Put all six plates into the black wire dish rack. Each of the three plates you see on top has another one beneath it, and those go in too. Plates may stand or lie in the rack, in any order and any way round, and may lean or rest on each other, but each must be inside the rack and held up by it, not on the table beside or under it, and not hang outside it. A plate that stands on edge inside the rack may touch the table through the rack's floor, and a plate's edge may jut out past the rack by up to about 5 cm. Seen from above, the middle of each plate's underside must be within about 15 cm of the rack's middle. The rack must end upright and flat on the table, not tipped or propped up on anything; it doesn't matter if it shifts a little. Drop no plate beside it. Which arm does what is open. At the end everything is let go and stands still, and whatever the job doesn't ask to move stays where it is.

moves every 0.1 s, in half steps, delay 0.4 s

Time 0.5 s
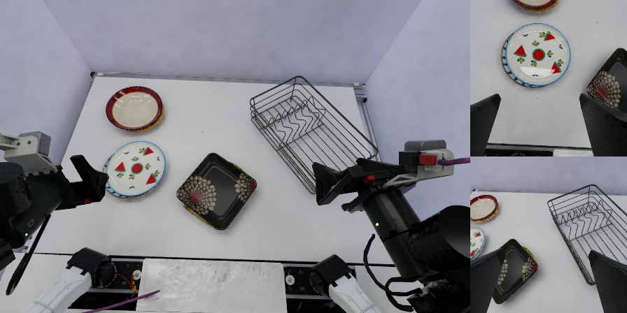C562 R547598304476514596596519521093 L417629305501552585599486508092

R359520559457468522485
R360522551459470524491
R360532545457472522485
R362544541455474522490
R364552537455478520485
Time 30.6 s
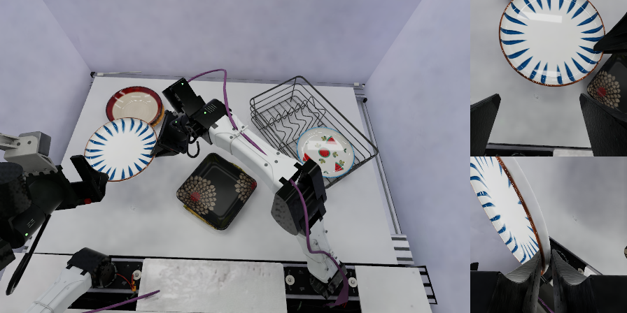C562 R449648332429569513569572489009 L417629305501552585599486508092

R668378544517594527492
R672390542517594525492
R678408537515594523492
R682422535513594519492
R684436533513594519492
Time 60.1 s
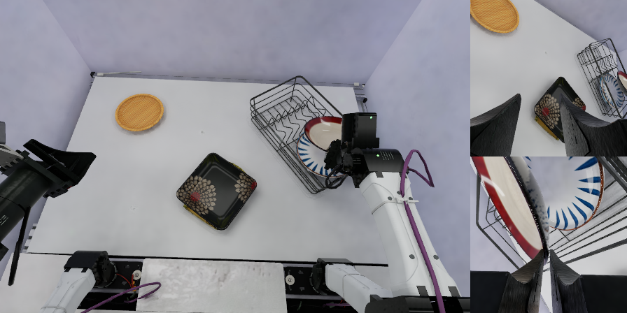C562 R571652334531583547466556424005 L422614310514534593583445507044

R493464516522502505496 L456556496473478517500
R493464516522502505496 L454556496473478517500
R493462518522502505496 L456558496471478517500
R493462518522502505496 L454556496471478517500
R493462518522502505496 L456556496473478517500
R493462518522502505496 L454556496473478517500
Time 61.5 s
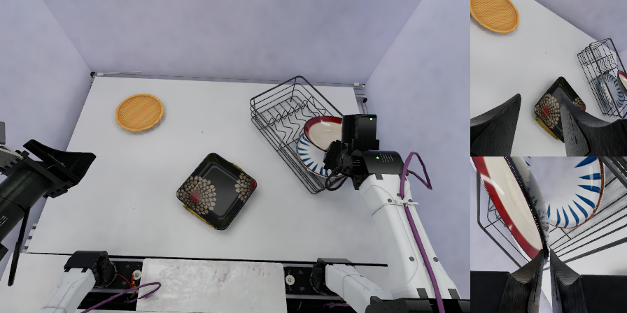C562 R570652334529582549465557426005 L422614310514534593583445507044

R496482508510500502496 L456558498471478517500
R496482508510500502496 L454558498471478517500
R496482508510500500496 L456558498473478517500
R496482508510500500496 L454558498473478517500
R496484508508498500496 L456558498471478517500
R500486506508500500496 L454558498473478517500
R500486506508500500496 L456558498473478517500
R498486506508498500496 L454558498473478517500
R496488506506498500496 L456558498473478517500
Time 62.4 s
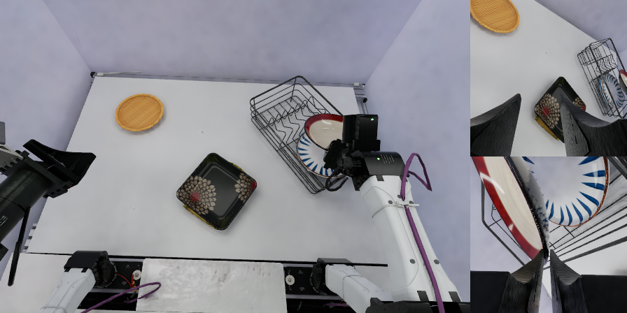C562 R570651335529581550464558427005 L422614310514534593583445507044

R496488506506498500496 L454558498471478517500
R496488506506498500496 L456558498473478517500
R496488506506498500496 L454558498473478517500
R496488506506498500496 L456558498471478517500
R496488506506498500496 L454558498471478517500
R498488506506500500496 L456558498473478517500
R498490504 L454558498473478517500
R500492502 L456558498473478517500
R500494502 L454558498471478517500
R500496502 L456558498471478517500
R500496502 L454558498473478517500
R500496502 L456558498473478517500
R500500500500500500496 L500500500500500500500
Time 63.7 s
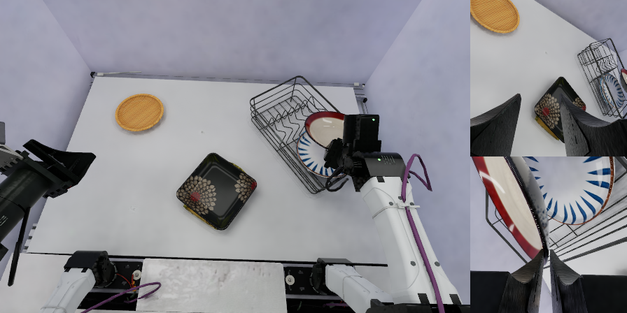C562 R570650335529580552464560429005 L422614310514534593583445507044

hold
L494502502
L480522509490490504500
L473536515482484507500
L471542515480482507500
L467544516478480507500
L465546516478480509500
L465546516478480509500
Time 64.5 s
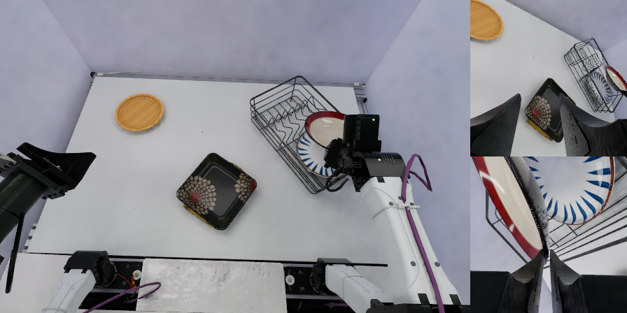C562 R570650335529580552464560429005 L426609308522525594582443496044

L467546516478480509500
R498516502502498500495 L467546516478480509500
R496532504504494498496 L467546516478480509500
R496560506506490498496 L463546516478478509500
R494576506508488498496 L465546516478478509500
R494576510508486496496 L465546516478478509500
R495566514510488496496 L463548516476478509500
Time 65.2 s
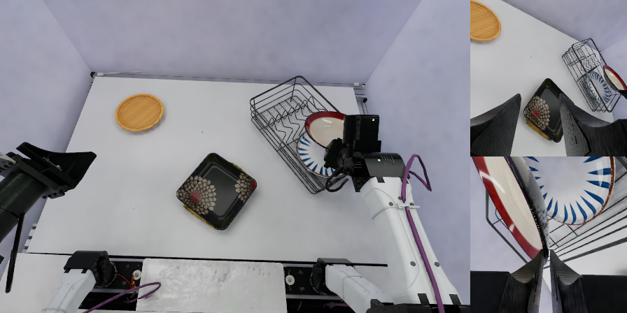C562 R570651335529580553464560429005 L426609308523524594582442495044

R497548516512490495496 L463546516478478509500
R499540516510492498496 L461546516478478509500
R498542502500494498496 L463548516478478509500
R495550484488494499496 L463548516478478509500
R493552476482494501496 L463548516478478509500
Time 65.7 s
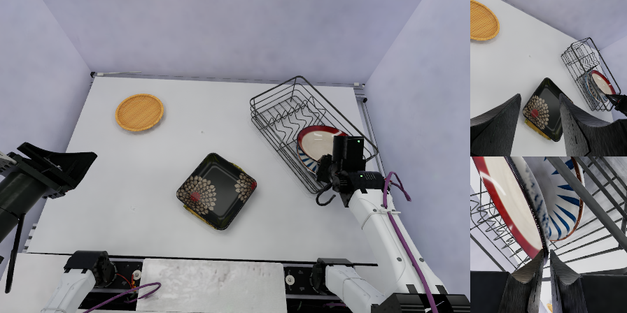C562 R569667333527580553467559427005 L426609308524524594581442494044

R492556468478492501496 L463548516476478509500
R492554468478494501518 L463548516476478509500
R493552470476492501518 L465546516478480509500
R491548470476492501516 L465546514478480509500
R492548468476494501500 L465546512478480509500
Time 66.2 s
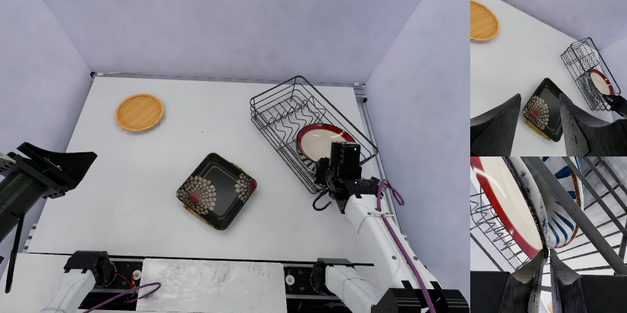C562 R569671334527578557468563429005 L426609308524524594581442494044

R492550466476494501500 L465546514478480509500
R494550466476494501500 L465546514478480509500
R494550466476494499500 L465546514478480509500
R492542462474494499500 L465546514478478509500
R490534456474494499500 L465546514478478509500
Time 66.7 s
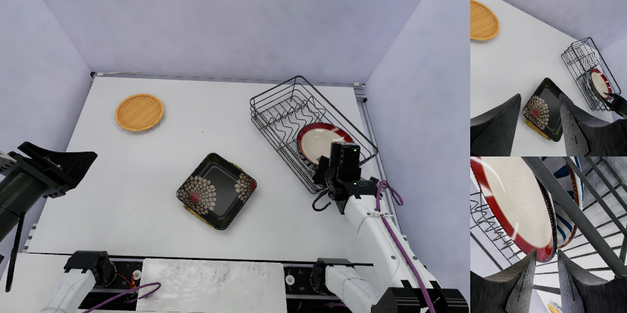C562 R569671334527577558468564430022 L426609308524524594581442495044

R494534458474494499500 L467544512480480509500
R494534458474494499500 L468540508480482507500
R494536460474496499500 L470538505482484507500
R494540460472496499500 L474538503482486507500
R494542460472494499500 L474536503482486507500
R494542460472494499500 L476536503482486507500
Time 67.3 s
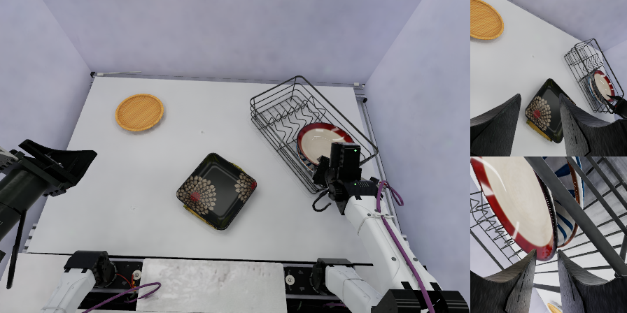C562 R569670334526577558468564430022 L425610309521526594582443497044

R494542460472494499500 L476536503482486507500
R494542460472496499500 L476536503484486507500
R494542460472494499500 L476534505484486507500
R494540460474496499500 L476534505484486507500
R494540462474496499500 L476534503484486507500
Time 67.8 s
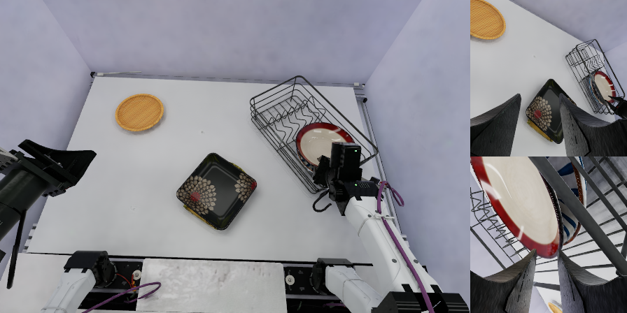C562 R569670334526576559468564430022 L425610310520527594582443499044

R494540462474496499500 L478534503484488507500
R494540462474496499500 L478534503484488507500
R494540462474496499500 L478534503484488507500
R494540462474496499500 L476534505484486507500
R494538464476496499500 L476534505484486507500
R497532470478496499500 L478532505484488507500
R497528474482496501500 L480528503486488507500
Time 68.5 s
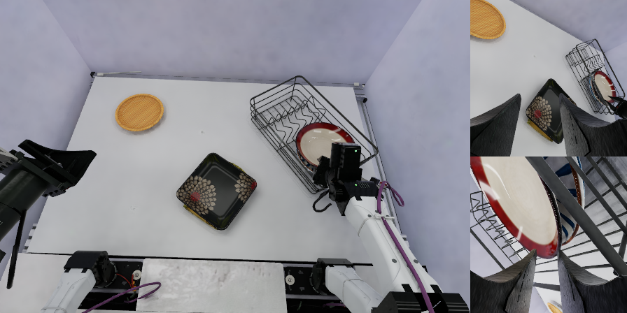C562 R569670334526577558468564430022 L425610309520527594582443499044

R497528474482496501500 L480526503488488507500
R497528474482498501500 L480524503488488507500
R497528474482498501500 L480522503490488506500
R497528474482498501500 L480522503490490506500
R497528474482498501500 L480522503490490506500
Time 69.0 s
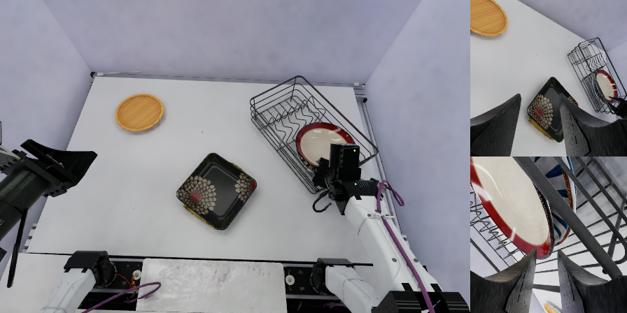C562 R569672332526579556469562428022 L425611310520529594582443501044

R497528474482498501500 L482522503490490506500
R497528474484498501500 L484522503490490506500
R497526474484498501500 L484522503490490506500
R497526474484498501500 L482522503490490506500
R497526474484498501500 L482522503490490504500
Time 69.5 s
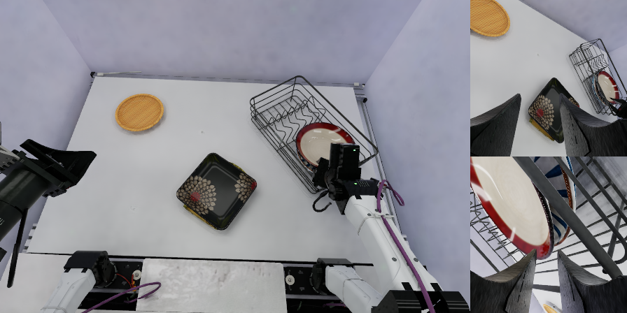C562 R569672332526579555469561427022 L424612310518529594582443502044

R497526474484498501500 L482522503490490504500
R497526474484498501500 L484522501490492504500
R497526476486498501500 L484522501490492506500
R497524478488498501500 L484522501490492506500
R497524478488498501500 L484522501490492506500
R497524478488498501500 L484522501490492506500
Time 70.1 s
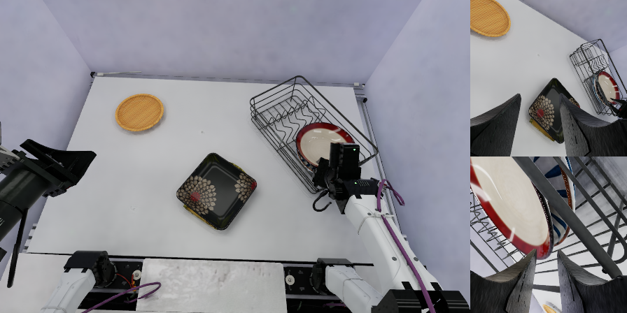C562 R569672332526579555469561427022 L424612310518529594582443502044

R497524478488498501500 L484522503490492506500
R497524478488498501500 L484522501490492506500
R497524478488498501500 L486520503490492504500
R497522480488498501500 L486518503492492504500
R497522480488498501500 L486518503492492504500
R497522480488498501500 L486516503492492504500
R497522480488498501500 L486516503492492504500
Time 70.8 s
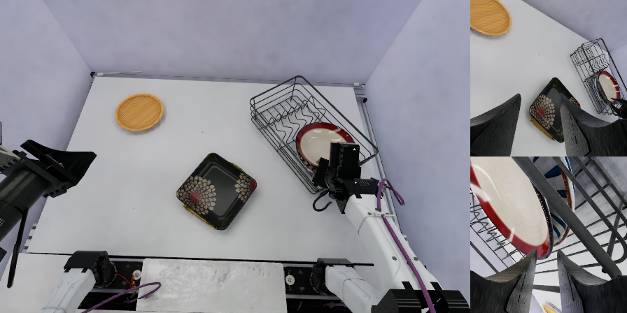C562 R569672332526580555469560427021 L424612310518530594582443502044

R493508472488498501500 L487520517490492500500
R488492463488498501500 L485522531486490497500
R480468455490496500500 L483534565477486489500
R472444453492494500500 L483540593473482481500
R435422473496476502508 L478554625466476470500
R402408499500458506508 L477560645466472462500
R359410523506434510514 L471570652468466456494
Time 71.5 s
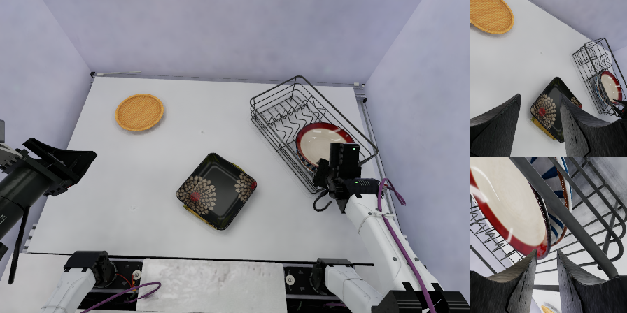C562 R568671331527581552469559425021 L423614312517534593582443506044

R331422534509420514509 L469574650472464453494
R324420555523416515513 L467584640474462453492
R317414563531414519507 L462584630478460455500
R311412557537412520506 L462594622478460457494
R302406556543412524500 L460606616478460459500
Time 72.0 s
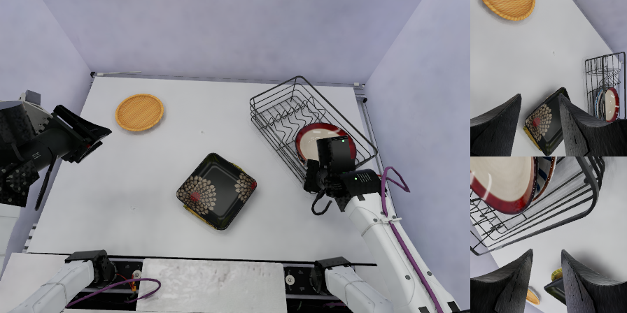C562 R552663323514587547489548413033 L419631336513558580569436535041

R308402547545416528500 L461616604478460461500
R314400539548422532500 L461622594480460465500
R348400537546438532500 L468612580485466471500
R376404536544454532500 L473598569489470477500
R408406543540470530500 L481566555497478484500
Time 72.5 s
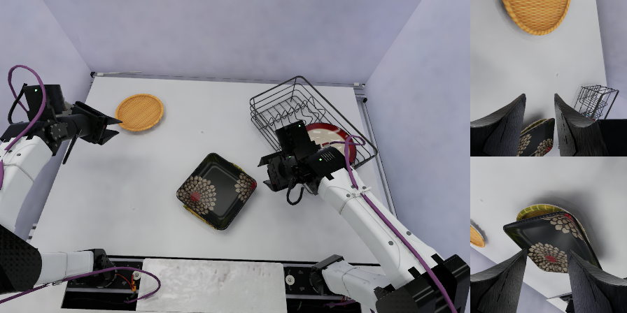C562 R521661322482590540537543418043 L413656358513573567541435564032

R426410546537482528500 L486538545504484492500
R443416553537490528500 L489510531506490496500
R453420554535496526500 L491496520506492500500
R461422556533500526500 L493496512504494500500
R463424558533504524500 L492498508
